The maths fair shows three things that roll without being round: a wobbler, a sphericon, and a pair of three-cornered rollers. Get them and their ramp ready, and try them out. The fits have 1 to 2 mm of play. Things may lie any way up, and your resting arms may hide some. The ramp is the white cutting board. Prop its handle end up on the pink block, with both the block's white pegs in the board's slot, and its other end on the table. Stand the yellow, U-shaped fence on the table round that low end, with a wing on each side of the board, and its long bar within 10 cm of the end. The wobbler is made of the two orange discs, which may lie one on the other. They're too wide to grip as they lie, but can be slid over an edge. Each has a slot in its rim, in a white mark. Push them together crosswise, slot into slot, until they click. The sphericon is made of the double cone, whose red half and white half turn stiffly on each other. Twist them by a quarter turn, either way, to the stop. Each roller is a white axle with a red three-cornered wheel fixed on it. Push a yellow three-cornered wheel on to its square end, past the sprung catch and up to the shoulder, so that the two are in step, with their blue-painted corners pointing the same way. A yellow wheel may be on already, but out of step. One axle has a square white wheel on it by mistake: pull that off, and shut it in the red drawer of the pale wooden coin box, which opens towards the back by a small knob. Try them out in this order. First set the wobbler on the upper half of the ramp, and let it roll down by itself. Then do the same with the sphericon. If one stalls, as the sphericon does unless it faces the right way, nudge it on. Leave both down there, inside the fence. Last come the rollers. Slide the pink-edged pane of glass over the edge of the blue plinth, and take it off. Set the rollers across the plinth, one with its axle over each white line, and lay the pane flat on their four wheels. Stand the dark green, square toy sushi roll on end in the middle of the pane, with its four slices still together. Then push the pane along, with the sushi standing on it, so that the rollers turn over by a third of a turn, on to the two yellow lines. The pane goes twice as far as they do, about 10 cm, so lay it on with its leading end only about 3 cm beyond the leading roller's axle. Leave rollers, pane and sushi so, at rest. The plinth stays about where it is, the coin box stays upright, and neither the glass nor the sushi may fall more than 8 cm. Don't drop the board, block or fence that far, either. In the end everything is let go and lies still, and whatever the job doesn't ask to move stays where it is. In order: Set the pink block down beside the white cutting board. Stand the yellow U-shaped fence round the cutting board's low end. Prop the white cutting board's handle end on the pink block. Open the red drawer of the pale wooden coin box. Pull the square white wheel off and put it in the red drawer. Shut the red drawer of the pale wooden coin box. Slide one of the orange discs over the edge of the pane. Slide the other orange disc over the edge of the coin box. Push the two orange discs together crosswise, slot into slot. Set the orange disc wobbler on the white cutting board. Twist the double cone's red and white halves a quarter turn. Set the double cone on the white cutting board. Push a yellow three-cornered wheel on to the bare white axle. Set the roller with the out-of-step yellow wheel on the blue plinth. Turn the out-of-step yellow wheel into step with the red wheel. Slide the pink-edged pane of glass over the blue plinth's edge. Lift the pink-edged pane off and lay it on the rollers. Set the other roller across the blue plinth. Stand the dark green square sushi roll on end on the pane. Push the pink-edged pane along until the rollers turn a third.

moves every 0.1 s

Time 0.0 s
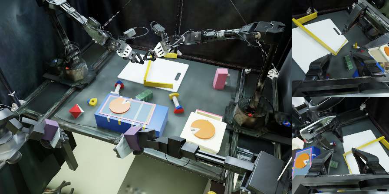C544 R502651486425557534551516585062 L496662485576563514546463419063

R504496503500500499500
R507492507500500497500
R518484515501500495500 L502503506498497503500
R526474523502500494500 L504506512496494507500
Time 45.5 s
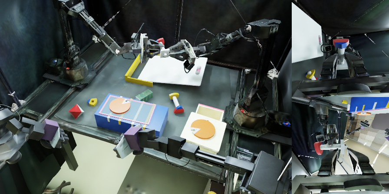C544 R528643480402498479521508403023 L525641489597503525505400495017

R500500499500501500472
R500500500500501500485
R501500500500500500490
R501500499500500500490
R500500499500500500490
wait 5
R501500497
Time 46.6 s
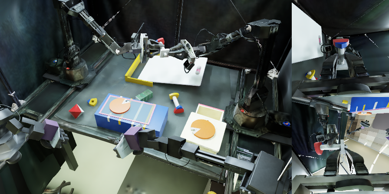C544 R528643480402498479521508402011 L525641490597503525505400495017

R501500495
R502501491
R502501488
R503502484
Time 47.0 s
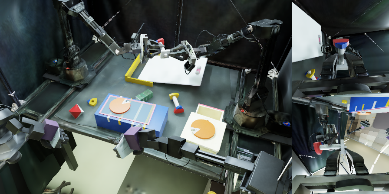C544 R528643477402497480520507402011 L525641489597503524505400494017

R503502484 L500500503
R503502486 L500499504
R502501488 L500499504
R501502489 L501500504
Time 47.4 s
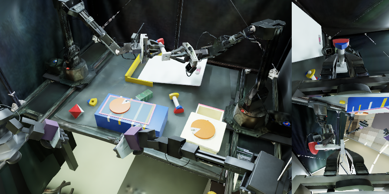C544 R529644473402498480520507402011 L525642489597503525505400494017

R501501489
R501500492
R501500494
R501500495
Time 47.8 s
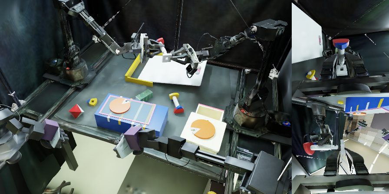C544 R530644471402498479521507402011 L525642490597503525505400494017

R500500496
R500500498
hold
hold
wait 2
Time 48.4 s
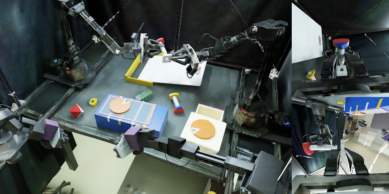C544 R530644470402498479521508402011 L525641490597503525505400494017

hold
R500499493
R500499487500499500490
R497495472499495498490 L501504492501504502490
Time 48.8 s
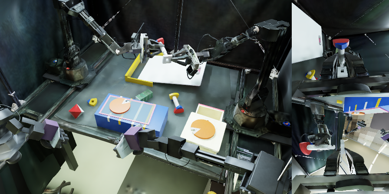C544 R530643467402498478522508403011 L525642490597503525505400494017

R494493459499491496490 L503508484502508505490
R491494445498484492490 L504517468505516511490
R490496436498480489490 L504524457509523516490
R494501432498477487490 L500528450512527518490
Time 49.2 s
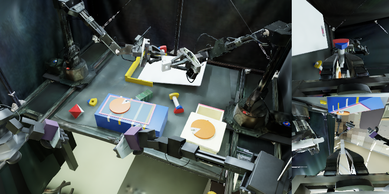C544 R527641447409506460541503409011 L526649478598517505518403485017

R498504432499475485490 L496530450514528519490
R504508433501474483490 L489532456515528520490
R507508435503473482490 L485535461517527521490
R514511438505473480490 L479536471518526521490
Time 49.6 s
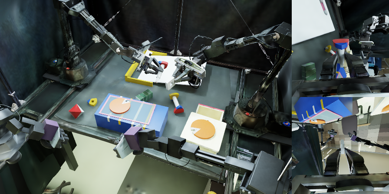C544 R530644423430524433567491426011 L521663461587543478532415459017

R520513440507472478490 L474536477519525522490
R527515446510473476490 L470535488521524522490
R531517450513473475490 L467534495522523521490
R535518460518475475490 L465532506523521521490
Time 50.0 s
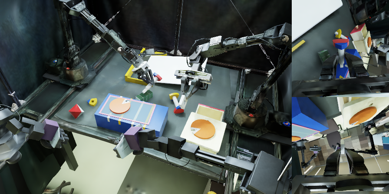C544 R540649403466549420583475450011 L509677456563571469535439429017

R537518468521477476490 L463530513524520522490
R537517481524480478490 L462524521524519522490
R536517490527481479490 L462520528525518522490
R532514501531484482490 L463514534525516521490
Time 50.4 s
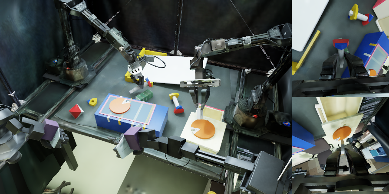C544 R554655396502575434585464462011 L494687463534593483528473408017

R529512509534486485490 L465509538525514520490
R522508519536489490490 L474503531519510515490
R517506526538491494490 L483500523514507511490
R512509534533494498490 L492498512507504506490
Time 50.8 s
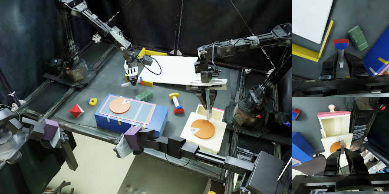C544 R563658401520594472587470460011 L484689474516599502519498402017

R509514539528496500490 L498498504503501503490
R506516535518499501490 L501498499
R505518527510500500490 L501498498
R502512516505501500490 L502498499
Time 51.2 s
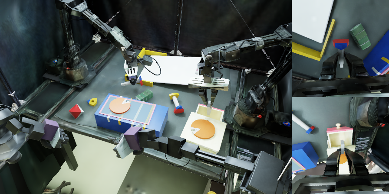C544 R566662409519598490589479459011 L484689475514599503518501402017

R500507511503502499490 L502498498
R499504506 L501498499
R499503505
R499503505
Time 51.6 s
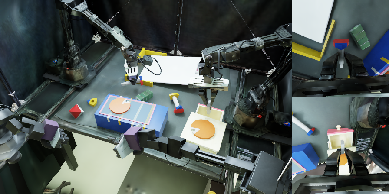C544 R566663411519598491588479458011 L484689475514599503518501402017

R498502505
R499502504
R499502503
R499502501
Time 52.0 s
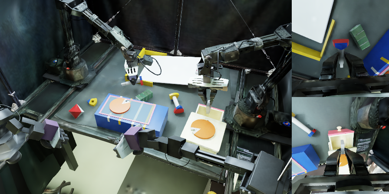C544 R566663412519598492588479457011 L484689475514599503518501402017

hold
hold
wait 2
R501504499 L500506499
R502508499 L501511500
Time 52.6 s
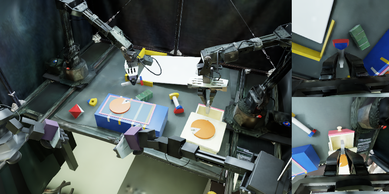C544 R566664412519598492588479457011 L485689474514599503518500402017

R504518498 L500521499
R506526496 L498529500501500500490
R508533495 L496529501
R508533494 L495524501
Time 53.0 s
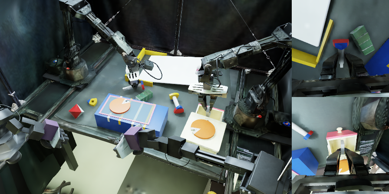C544 R568673412519598492588479456011 L486697474516599503519500402017

R506524495 L495516501
R505520495 L495511500
R506519495 L494509501
R505518496 L494508501
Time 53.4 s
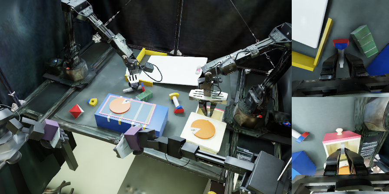C544 R569680411519598492588479457011 L486699474516599503519500402017

R505515496 L494506501
R504512496 L494505501
R504510496 L494505501
R504510497 L494505501
